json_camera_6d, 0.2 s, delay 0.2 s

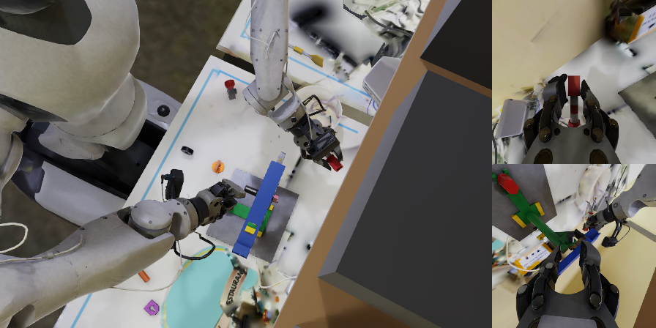R -24 69 996, 63 -22 74, 28 -82 -49, 34. L 216 -6 1099, 68 67 31, -73 64 22, 23. Camera 1199, 0 -29 -96
{"right": {"position": [-0.024, 0.069, 0.996], "rotation": [-0.718, -0.523, 0.458, 0.285, -0.822, -0.493], "gripper": 0.034}, "left": {"position": [0.216, -0.006, 1.099], "rotation": [0.052, 0.376, -0.925, -0.734, 0.643, 0.220], "gripper": 0.023}}

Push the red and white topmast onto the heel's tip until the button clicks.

{"right": {"position": [-0.024, 0.069, 0.995], "rotation": [-0.719, -0.522, 0.459, 0.283, -0.823, -0.492], "gripper": 0.034}, "left": {"position": [0.199, -0.027, 1.067], "rotation": [-0.248, 0.410, -0.878, -0.692, 0.559, 0.457], "gripper": 0.000}}
